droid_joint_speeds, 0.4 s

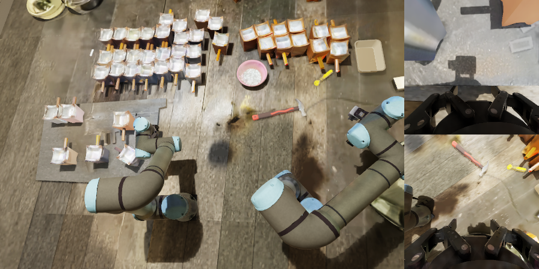R joints 40 -108 111 -93 -90 80, 329 -494 283, 0 0 -100, 77 -64 0, 88. L joints 95 -84 136 -142 -87 97, 369 482 15, 0 5 -100, 100 -2 0, 87. Camera 1 -2 1441, 27 15 -95, 4 -99 -14

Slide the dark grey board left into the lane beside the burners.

[0.00, 0.00, 0.00, 0.00, 0.00, 0.00, 0.00, 0.16, 0.06, -0.08, 0.01, 0.00, 0.16, 0.00]
